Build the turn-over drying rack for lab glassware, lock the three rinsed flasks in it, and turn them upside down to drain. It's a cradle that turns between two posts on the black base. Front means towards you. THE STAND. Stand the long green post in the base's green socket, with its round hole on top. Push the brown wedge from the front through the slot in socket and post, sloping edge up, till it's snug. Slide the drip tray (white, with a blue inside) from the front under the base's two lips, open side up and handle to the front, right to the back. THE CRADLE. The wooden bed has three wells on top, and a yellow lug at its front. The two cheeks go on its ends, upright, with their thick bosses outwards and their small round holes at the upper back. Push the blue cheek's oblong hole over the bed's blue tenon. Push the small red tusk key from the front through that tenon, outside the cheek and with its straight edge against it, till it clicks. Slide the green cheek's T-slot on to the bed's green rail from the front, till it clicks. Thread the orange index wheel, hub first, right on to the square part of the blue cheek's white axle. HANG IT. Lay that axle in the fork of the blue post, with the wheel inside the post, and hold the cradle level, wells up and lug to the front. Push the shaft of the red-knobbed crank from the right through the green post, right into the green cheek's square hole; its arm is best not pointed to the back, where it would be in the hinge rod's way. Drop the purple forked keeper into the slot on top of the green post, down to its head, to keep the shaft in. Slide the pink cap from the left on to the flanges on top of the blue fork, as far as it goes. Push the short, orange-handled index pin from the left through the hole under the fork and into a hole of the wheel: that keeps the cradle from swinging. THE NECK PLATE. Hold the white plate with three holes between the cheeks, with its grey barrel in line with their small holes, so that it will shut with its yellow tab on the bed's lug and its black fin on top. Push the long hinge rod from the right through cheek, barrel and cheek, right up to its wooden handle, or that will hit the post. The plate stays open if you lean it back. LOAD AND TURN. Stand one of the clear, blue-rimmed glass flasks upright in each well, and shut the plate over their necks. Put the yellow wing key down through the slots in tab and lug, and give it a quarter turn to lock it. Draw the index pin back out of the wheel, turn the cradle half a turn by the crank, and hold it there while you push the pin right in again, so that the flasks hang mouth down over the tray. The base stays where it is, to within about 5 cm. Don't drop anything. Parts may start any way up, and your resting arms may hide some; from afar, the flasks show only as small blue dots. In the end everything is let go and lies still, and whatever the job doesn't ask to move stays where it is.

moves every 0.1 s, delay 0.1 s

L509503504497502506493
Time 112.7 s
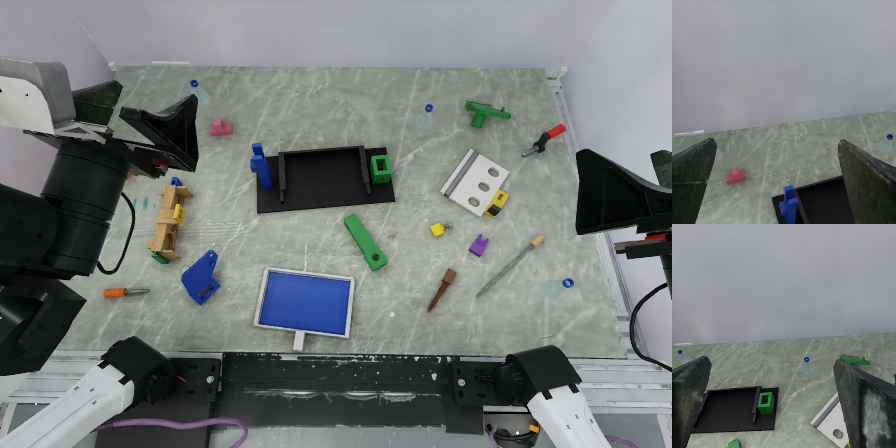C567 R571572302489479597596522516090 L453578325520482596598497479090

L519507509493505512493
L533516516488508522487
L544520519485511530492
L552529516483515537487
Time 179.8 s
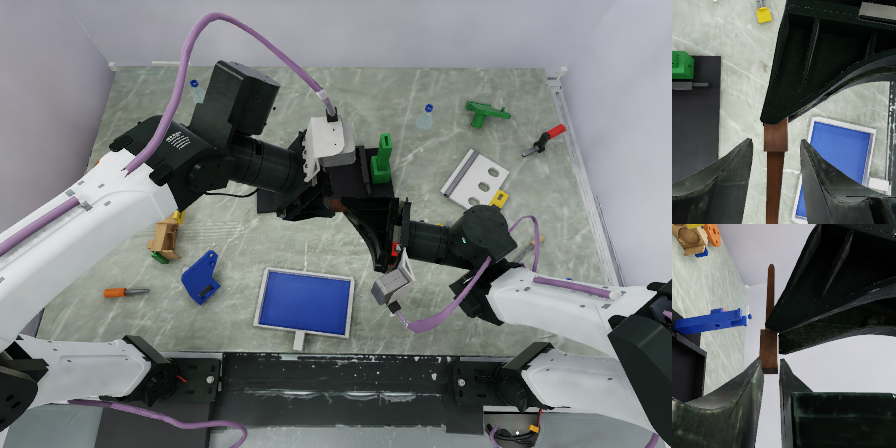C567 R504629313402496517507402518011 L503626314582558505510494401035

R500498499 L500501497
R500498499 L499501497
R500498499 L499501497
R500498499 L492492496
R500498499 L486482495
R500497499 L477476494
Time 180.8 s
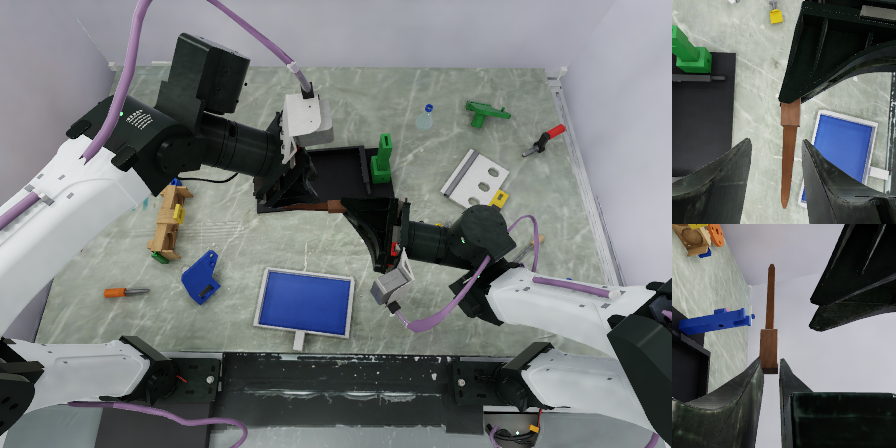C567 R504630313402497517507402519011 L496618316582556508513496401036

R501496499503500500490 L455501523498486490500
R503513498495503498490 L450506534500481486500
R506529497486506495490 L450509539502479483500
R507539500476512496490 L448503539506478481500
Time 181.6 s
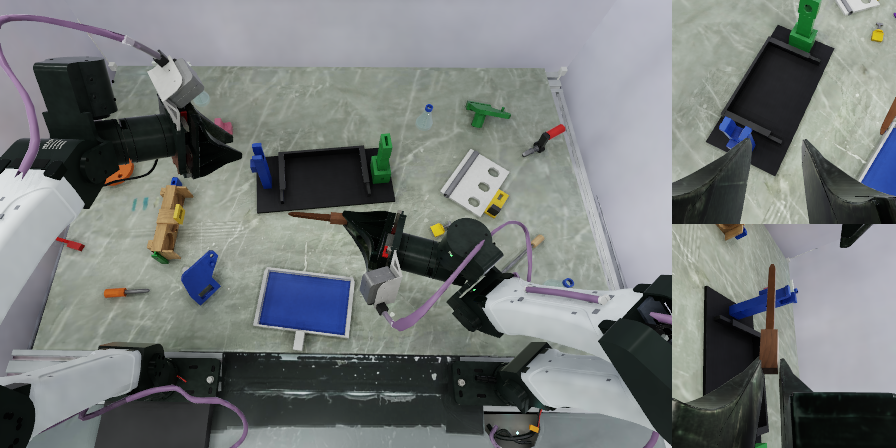C567 R505642313405507531509412546011 L461622338580534549554493416036

R525550510459536505490 L438496506516481484500
R531550509461539507490 L445495496516484487500
R534547507463541509490 L451494490517486490500
R538542506468544511490 L463494485515489493500
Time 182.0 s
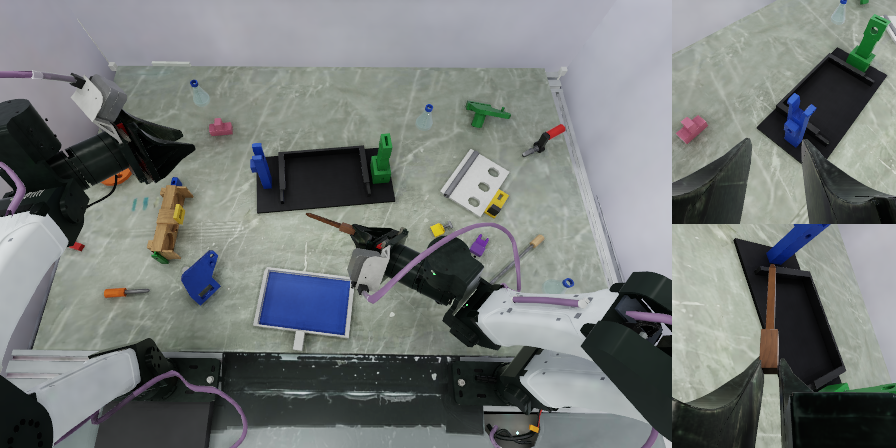C567 R510656314418521554530436570011 L441624342570516570572493430036

R541538505471546513490 L471496483513491495500
R544534504476548515490 L481496485510494497500
R548530504480550517490 L486498487508495499500
R546520506486549521490 L493500491504497499500
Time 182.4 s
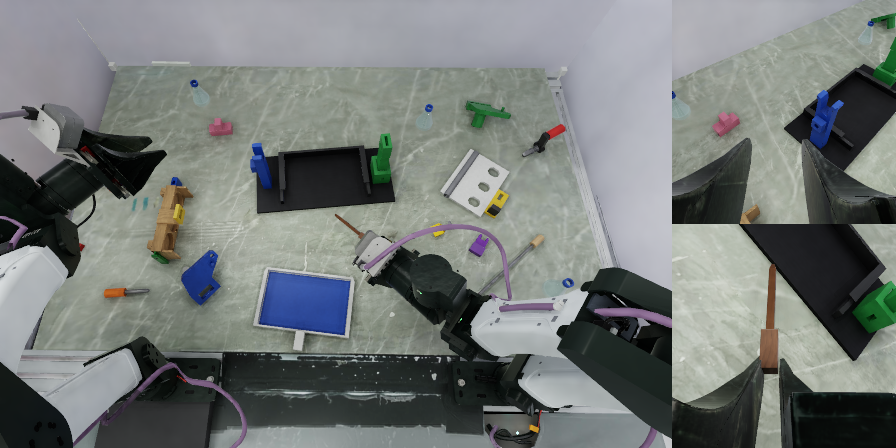C567 R519668314442533574563460567011 L430624339562504578578498438036

R544512508492548523490 L498502493
R534501515498543525490 L500503495
R523492522503539525490 L500506495
R513490529505530522490 L500508495498499498500
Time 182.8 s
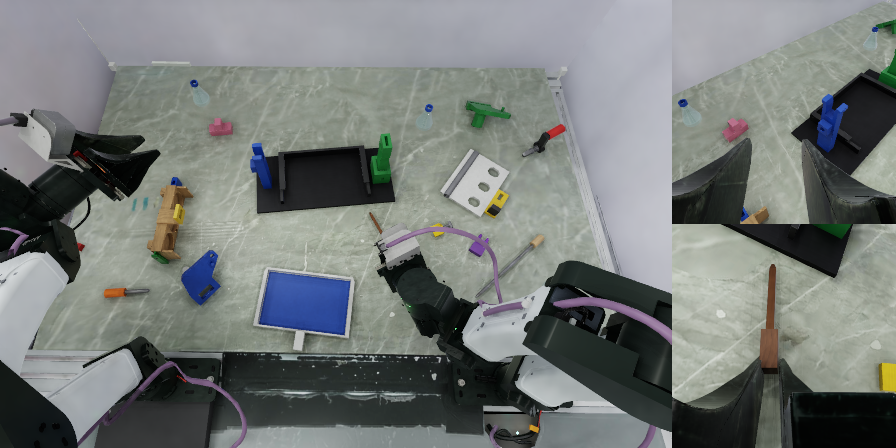C567 R530675315472536589590478538011 L429622338562500579579502438036

R504488534506522519490 L500508496497499498500
R495487532507514516490 L500509496497499497500
R492486528506510513490 L499509496497498497500
R492486520506506510490 L499509496497498497500
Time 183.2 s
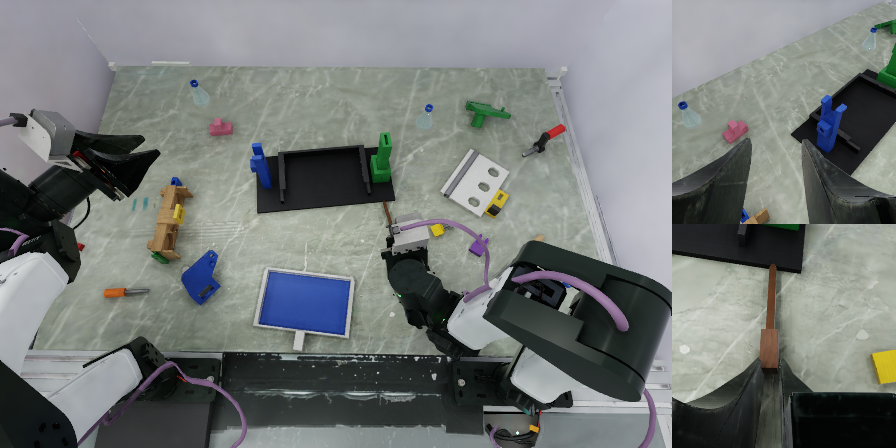C567 R532676321486532594598489519011 L429621338562500578578503438036

R494486515505504507490 L499510496496498497500
R498488510505503505490 L499511496496498497500
R499490508504502504490 L499511496496498497500
R499490508504502504490 L499511496496498497500
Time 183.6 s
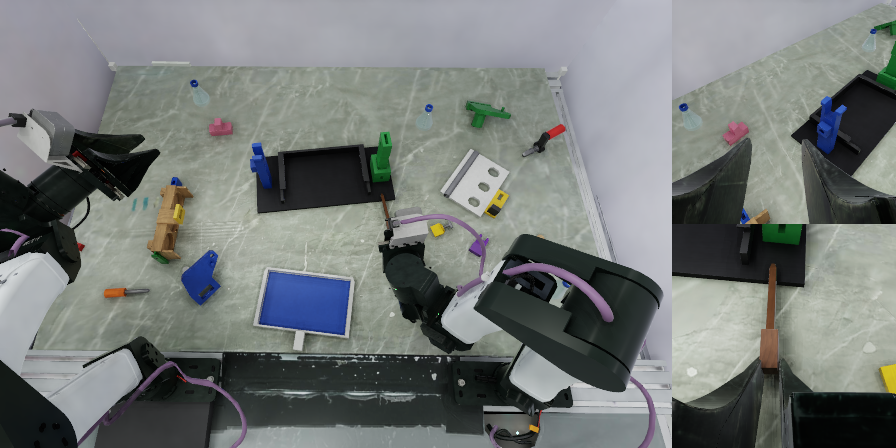C567 R531675324487530594598493516011 L430621338562499578578503438036

R499490508504502503490 L499511496496498497500
R500490508504502503490 L499511496496498497500
R500491508504502503490 L499511496495498497500
R500491507504502503490 L499509497496498497500
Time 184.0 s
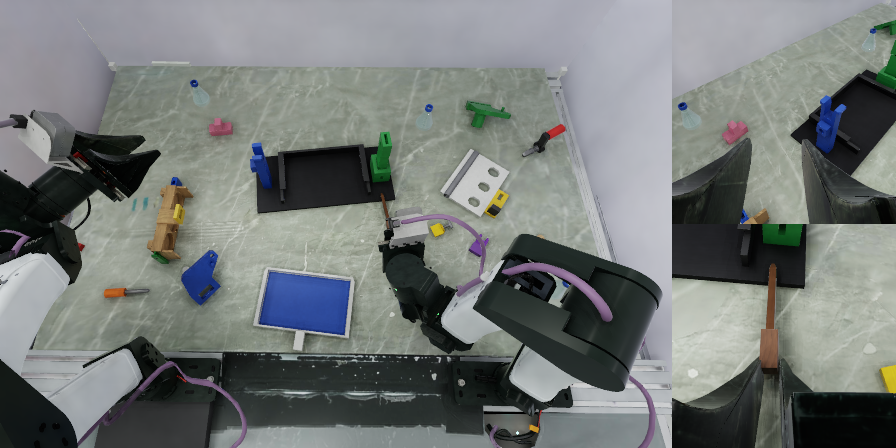C567 R531675324487530595598493516011 L430622337562500578578503438036

R500491507503502503490 L498507498497498498500
R500491507503502503490 L498506498497498498500
R500491507503502503490 L498506498497498498500
R500491507503502503490 L498506498497498498500
R500491507503502503490 L498506498497498498500
R500491507503502503490 L498506498497498498500
R499491507503502502490 L499506498497498498500
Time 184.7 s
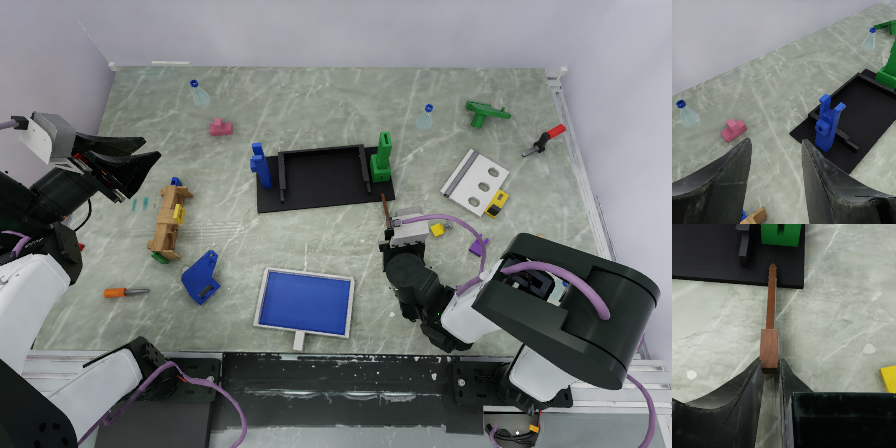C567 R531675324487530595599494515011 L429622337562500578578502438036

R498491505503501502490 L499505498497499498500
R497492504503501502490 L500504499
R498494502 L499503500
R499494502 L500503500
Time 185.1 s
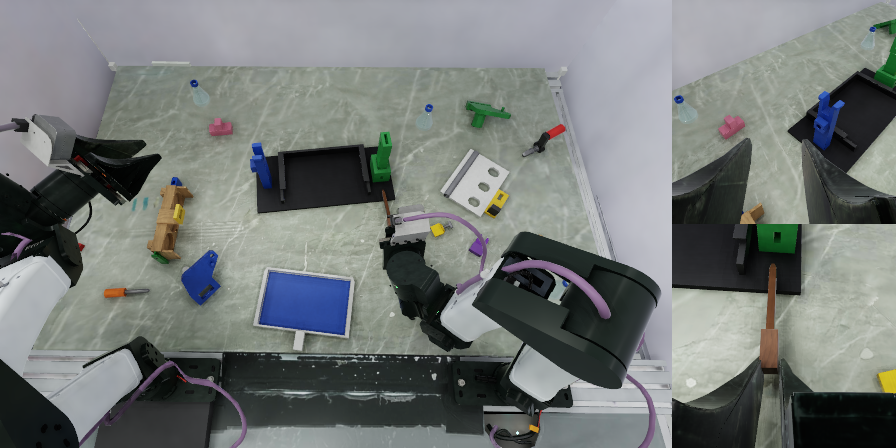C567 R531674325488528595599495514011 L429623337562500579579500438036

R498495502 L500503500
R498496502 L500502500
R498496501 L500503500
R498496501 L499503500
R498496501 L500502500
R498496501 L499502500
R498496501 L500502500
R498496501 L500502500
R498496501 L500502500
R498496501 L500502500
R498497501 L500502500
R498497501 L500502500
R498498501
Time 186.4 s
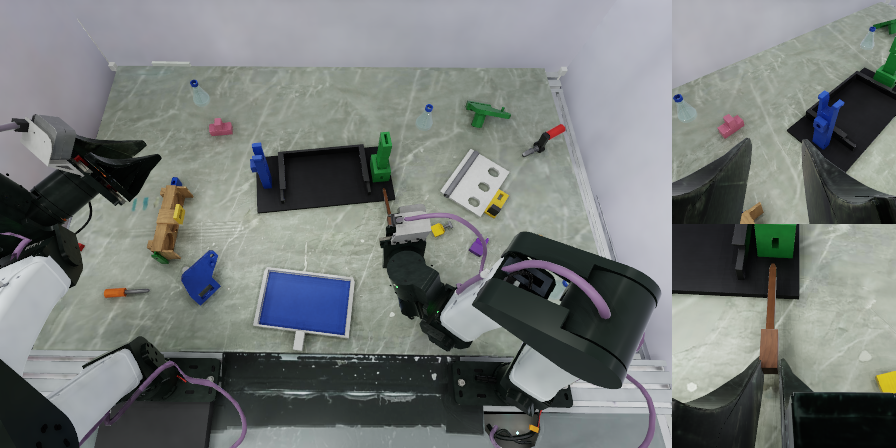C567 R531673326489527596599496513011 L429623337562500579579500438036

hold
hold
hold
hold
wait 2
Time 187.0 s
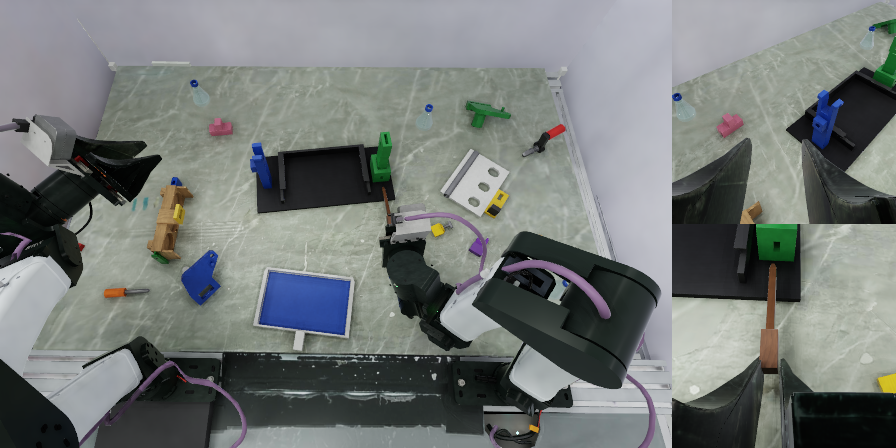C567 R531673326489527596599496513011 L429624337562501579579499438036

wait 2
R500500503
R500501507500501500490
R500501507
R501502508
R502506507499500498490
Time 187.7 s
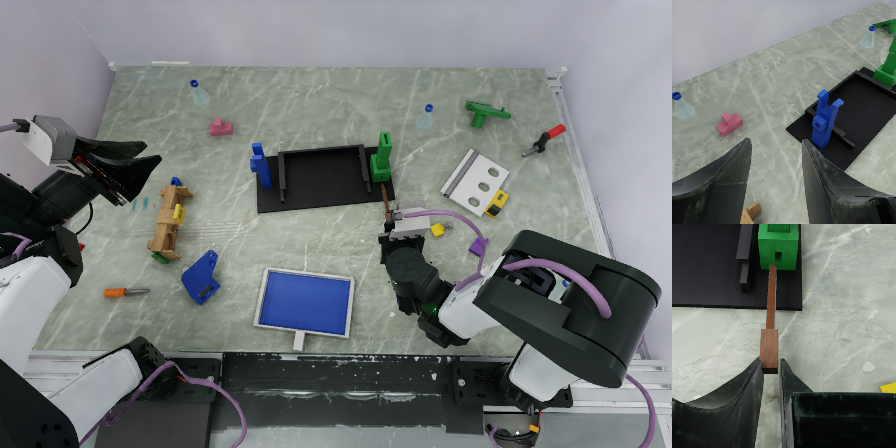C567 R530671328489525596599497512011 L429624337561501579579499439036

R502508507498500497490
R501508508498500497490
R499507508498499497490
R500508506497499497490
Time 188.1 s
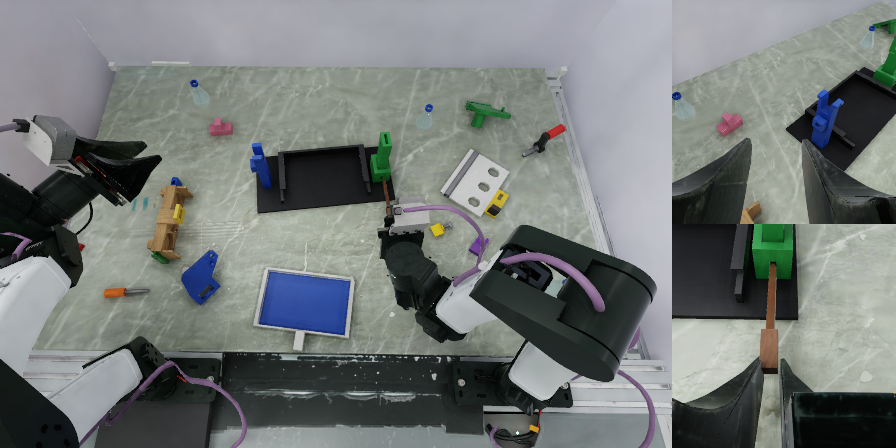C567 R530671330491524597599497510011 L429624337561501579579499439036

R501510503497498497490
R501511500497498497490
R501512498496498497490
R501511498497498497490
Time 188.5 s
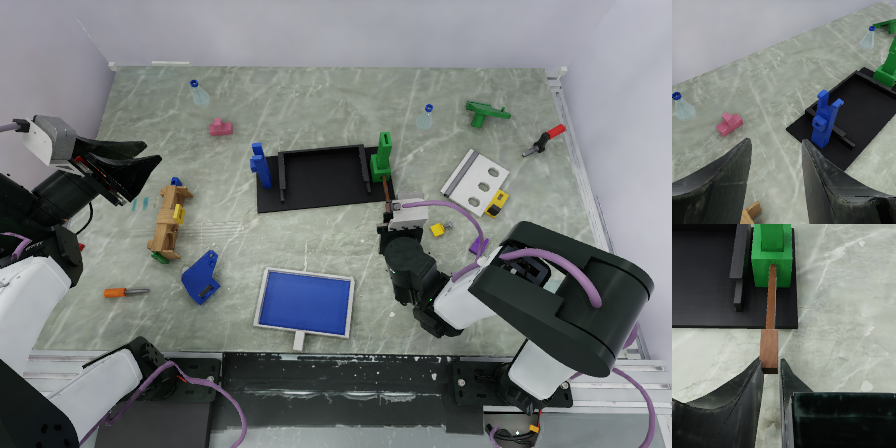C567 R530671332492524597599496510011 L429624337561501579579499439036

R501509498497498498490
R500509498497498498490
R500509498497498498490
R501509498497498498490
R501509498497498498490
R501509498497498498490
R501509498497498498490
R500509498497498498490
R501509498497498498490
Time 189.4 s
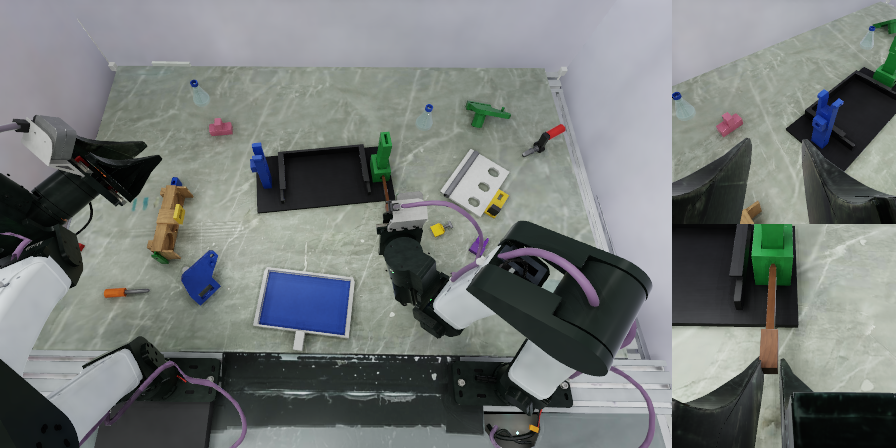C567 R530671332491524597599496510011 L429624336561501579579499439036

R502508498497499498490
R502506499
R502506499
R502506499
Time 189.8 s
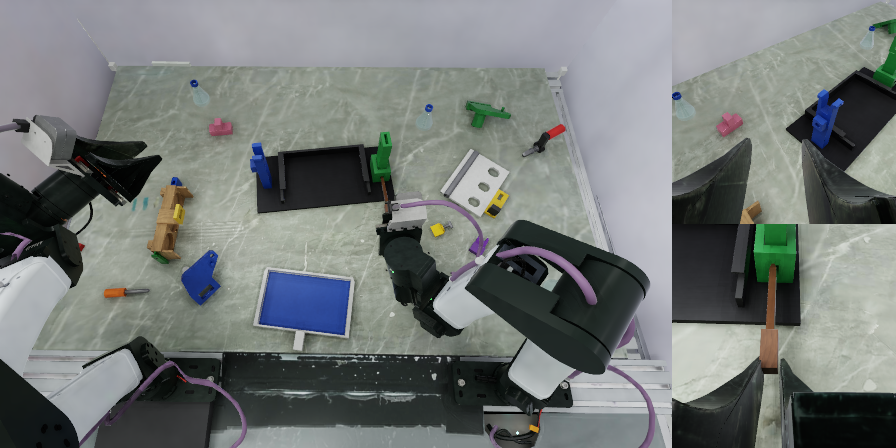C567 R530672332490525596599496511011 L429624336561501579579499439036

R502506499
R502506499
R502506498
R502505499
R501504499
R501503499
R501502499
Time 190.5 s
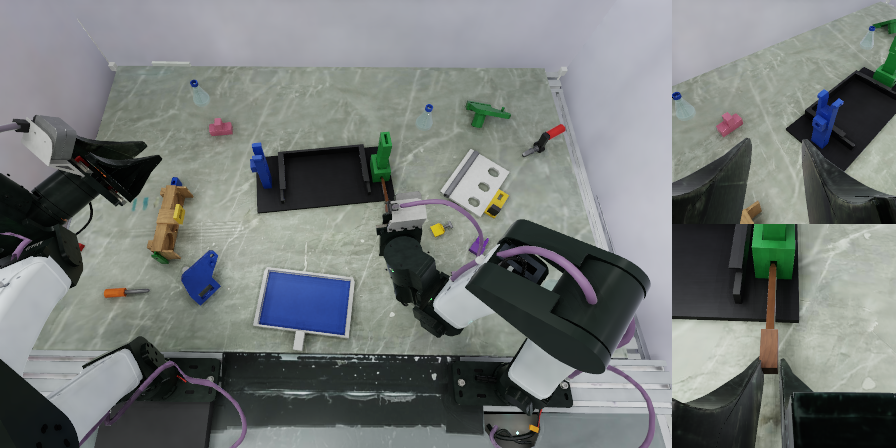C567 R530673332490526596599495511011 L429624336561501579579499439036

R500502499
R500502499
hold
hold
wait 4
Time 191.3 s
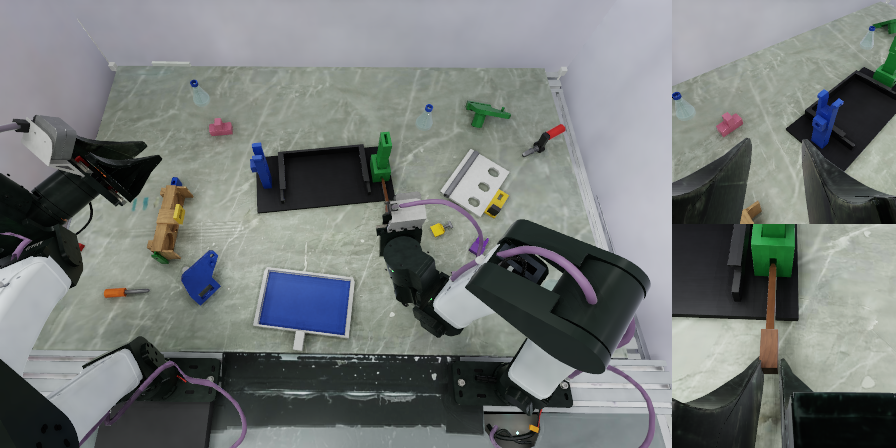C567 R530673331490527596599494511011 L429624336561501579579499439036

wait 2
R500502501
R500503503499500500490
R500502503
R499499503
R499499502
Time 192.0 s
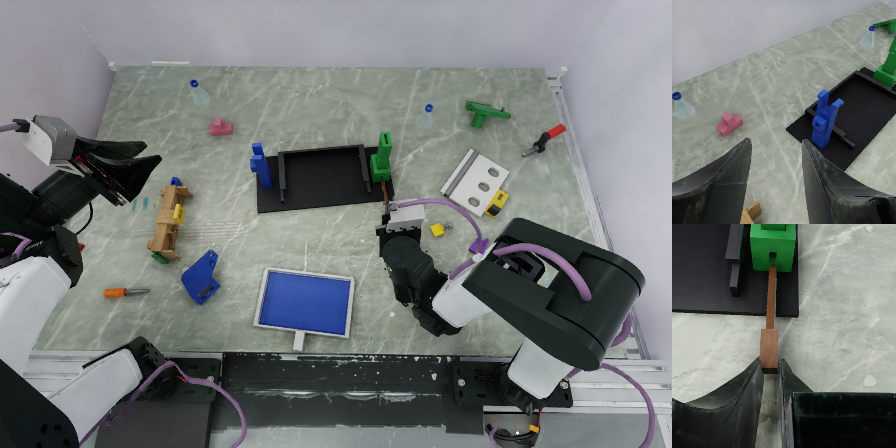C567 R531674332491528596599493512011 L429624336561501579579499439036

R500499501
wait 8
R499498502501500502490
R498497503502500503490
R498497502502500503490
R498497502502500503490
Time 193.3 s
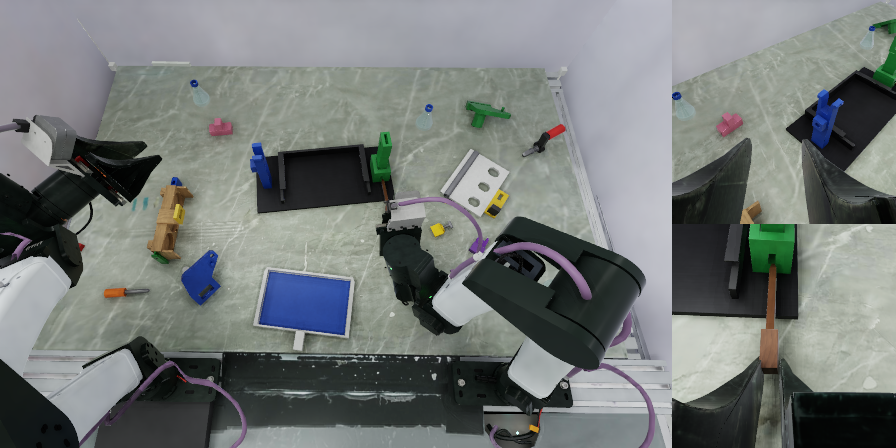C567 R531674332491528595599494512011 L429624336561501579579499439036

R498496502502500503490
R498495502502500503490
R498496502502500502490
R498496501
R498496501
R498496501
R498496501
R498496501
R498496501
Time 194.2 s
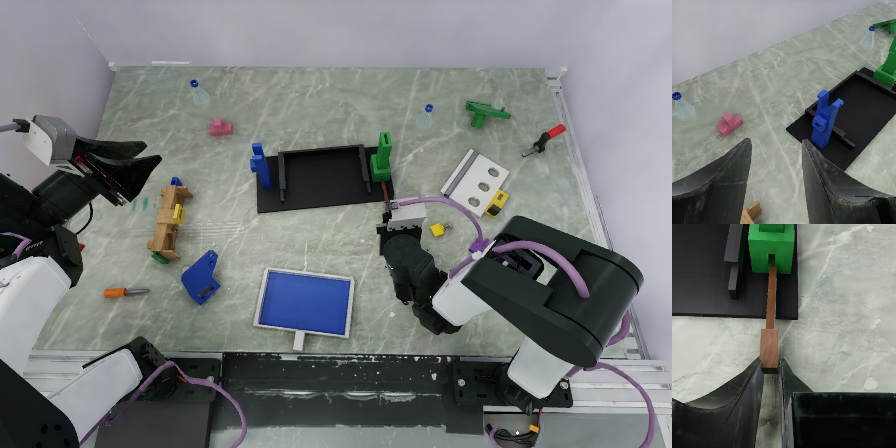C567 R531674332490528596599495511011 L429624336561501579579499439036

R499497501
hold
hold
hold
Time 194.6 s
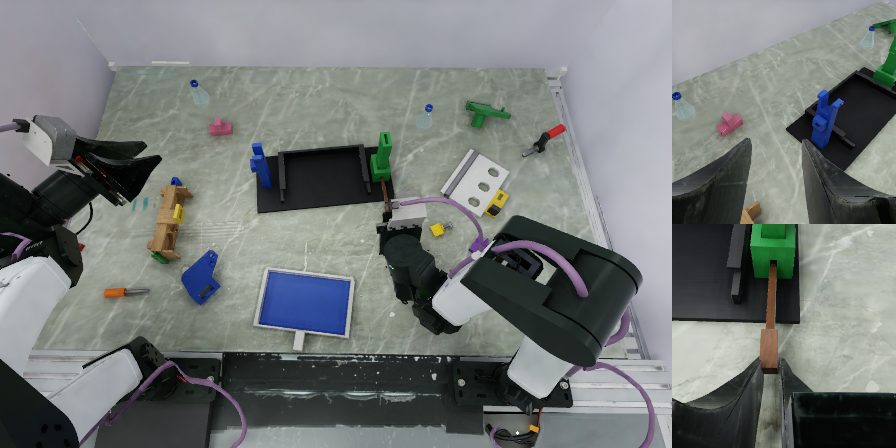C567 R530674333490527596599496511011 L429624336561501579579499439036

hold
R499500501500500501490
R499500502
R499501504500501502490
R498501506
R499501505
R499500504
hold
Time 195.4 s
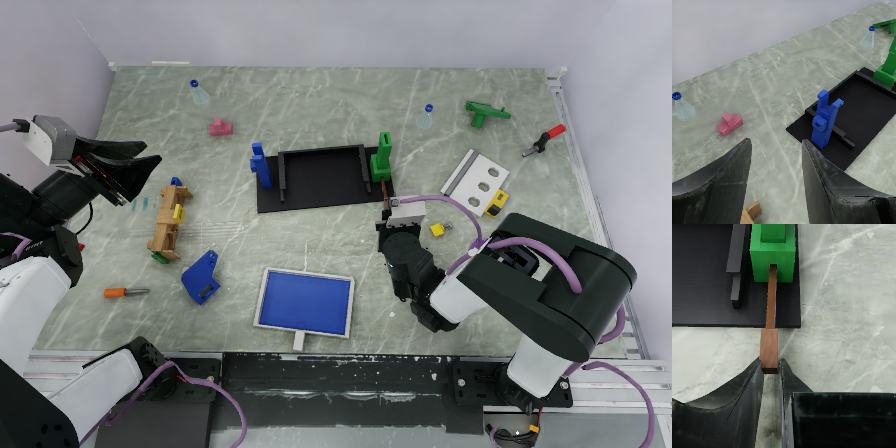C567 R530674334491526596599497510011 L429624336561501579579499439036

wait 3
R499500503
R499501506
R499501506
R499502507
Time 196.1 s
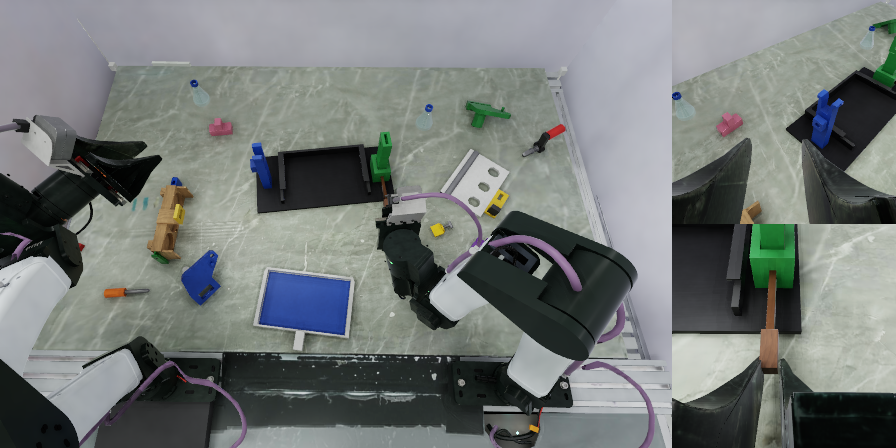C567 R530673335491526596599498510011 L429624336561501579579499439036

R499502507
R499502506
R499502507
R499502507
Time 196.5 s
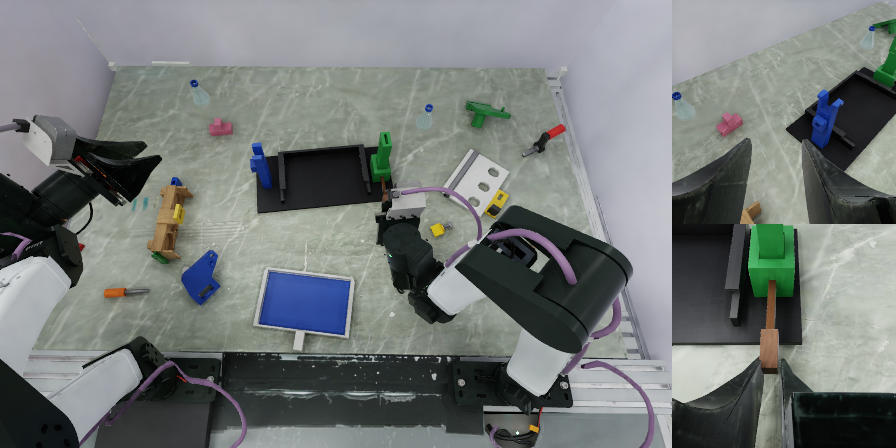C567 R529673338491526596600500510011 L429624336561501579579499439036

R499502507
R499502507
R499502507
R499502507500498497490
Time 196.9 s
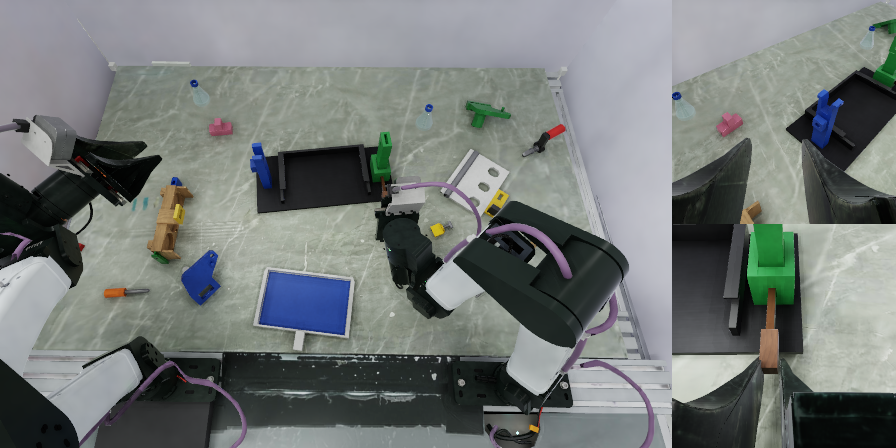C567 R529674340491526596600501510011 L429624336561501579579499439036

R499502507500498497490
R499502508500498497490
R499501507500498497490
R499501507500498497490
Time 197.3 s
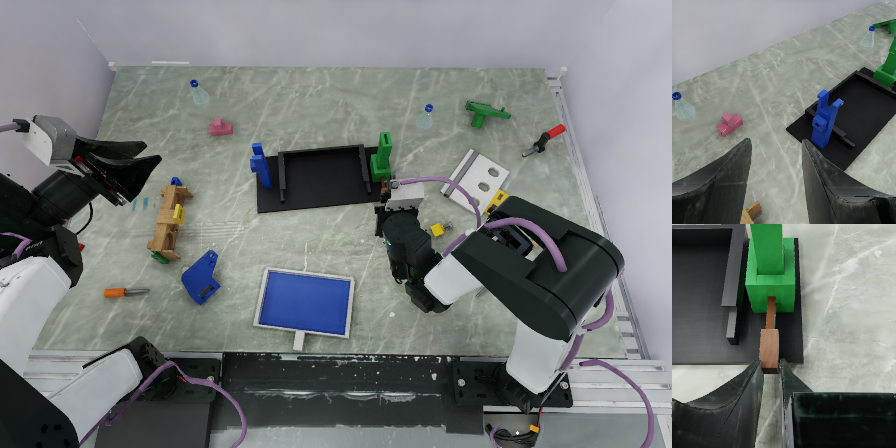C567 R529674342490526596600501510011 L429624336561501579579499439036

R499501507500498497490
R499502506500499497490
R499501504500499497490
R499501501500499497490
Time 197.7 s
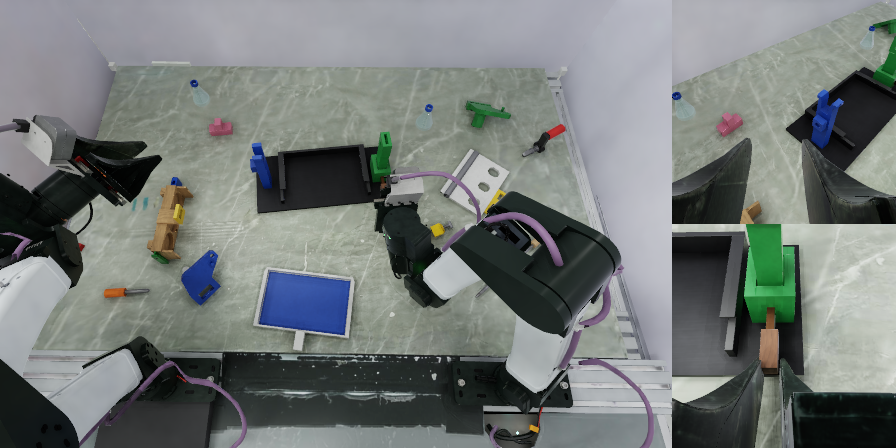C567 R529674345490525596599501510011 L429624336561501579579499439036

R500501499500499497490
R500501499500499497490
R499501502500498496490
R499501505500498496490
R499502507499498495490
R499502508499498495490
